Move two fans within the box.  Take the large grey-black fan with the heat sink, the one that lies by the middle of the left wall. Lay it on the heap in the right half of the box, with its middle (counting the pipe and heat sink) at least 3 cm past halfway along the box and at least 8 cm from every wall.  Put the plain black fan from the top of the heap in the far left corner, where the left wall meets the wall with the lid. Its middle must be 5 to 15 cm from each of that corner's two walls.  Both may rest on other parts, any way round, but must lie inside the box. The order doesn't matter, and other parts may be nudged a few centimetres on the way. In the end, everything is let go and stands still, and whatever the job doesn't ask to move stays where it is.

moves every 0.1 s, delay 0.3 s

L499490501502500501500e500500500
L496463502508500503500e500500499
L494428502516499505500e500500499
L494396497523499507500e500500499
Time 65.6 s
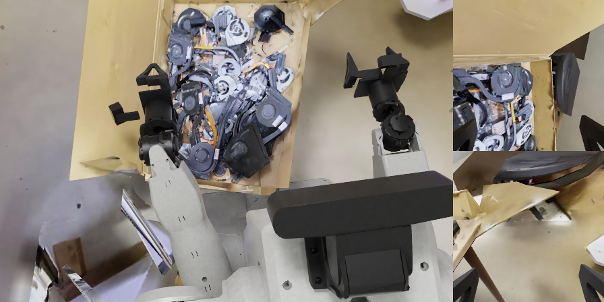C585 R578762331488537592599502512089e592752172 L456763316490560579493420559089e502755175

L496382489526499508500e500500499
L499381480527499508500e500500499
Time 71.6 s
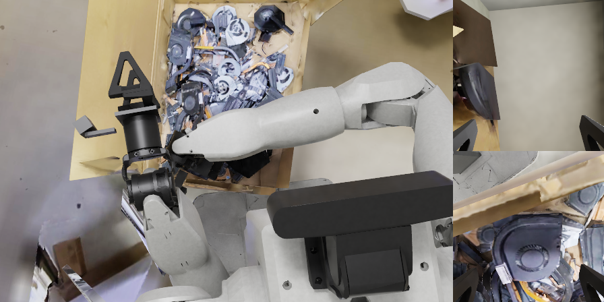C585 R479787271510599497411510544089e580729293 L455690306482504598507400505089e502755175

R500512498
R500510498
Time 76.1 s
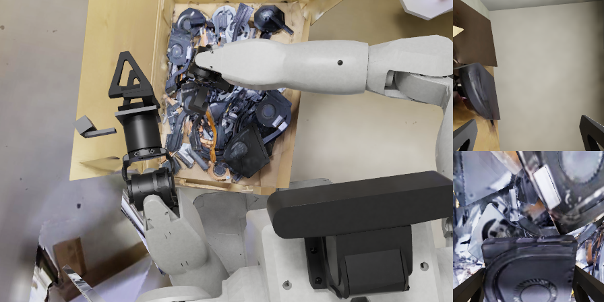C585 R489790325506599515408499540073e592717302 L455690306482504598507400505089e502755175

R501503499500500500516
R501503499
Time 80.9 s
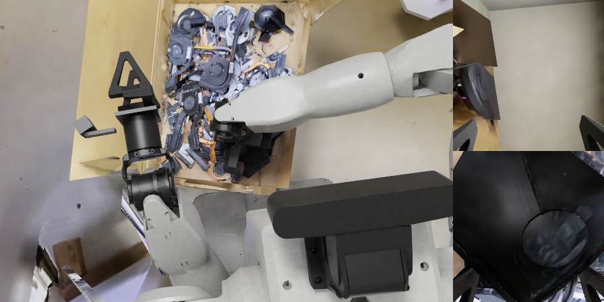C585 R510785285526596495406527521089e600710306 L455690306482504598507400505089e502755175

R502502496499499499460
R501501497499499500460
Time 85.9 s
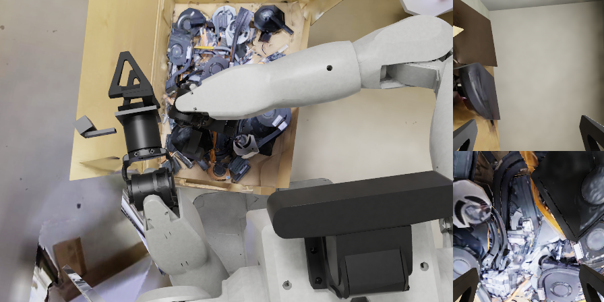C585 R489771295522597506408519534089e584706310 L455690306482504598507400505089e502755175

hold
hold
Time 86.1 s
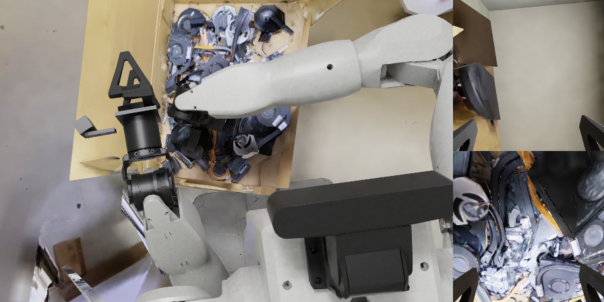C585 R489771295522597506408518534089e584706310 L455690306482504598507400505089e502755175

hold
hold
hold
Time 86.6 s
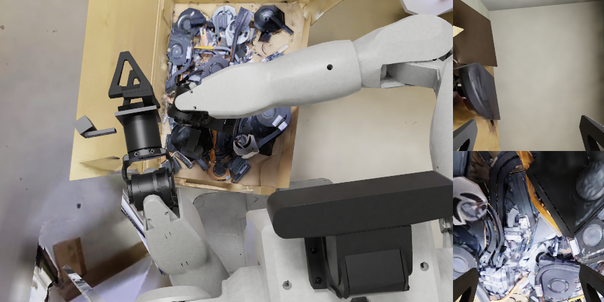C585 R489771296521598506408518534089e584706310 L455690306482504598507400505089e502755175

hold
hold
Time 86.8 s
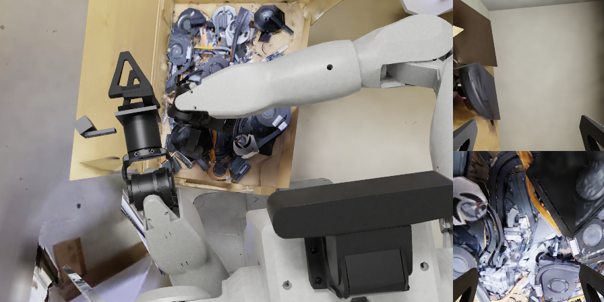C585 R489771296521598507408518534089e584706310 L455690306482504598507400505089e502755175

hold
hold
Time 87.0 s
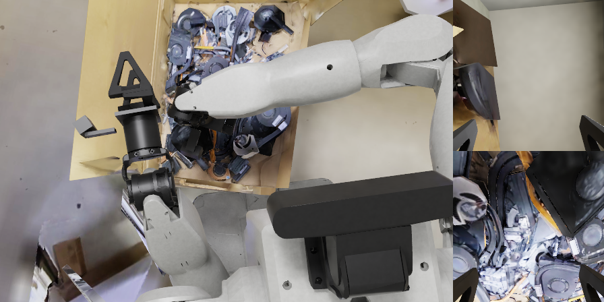C585 R489771296521598507408518534089e584706310 L455690306482504598507400505089e502755175

hold
hold
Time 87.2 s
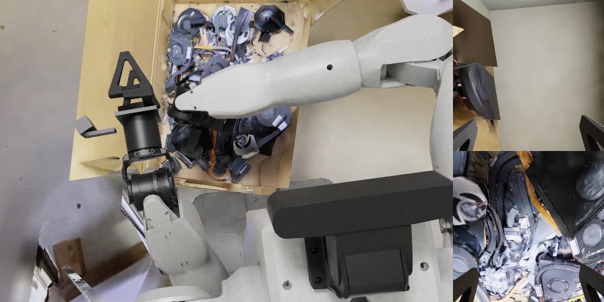C585 R489771296521598507408518534089e584706310 L455690306482504598507400505089e502755175

done
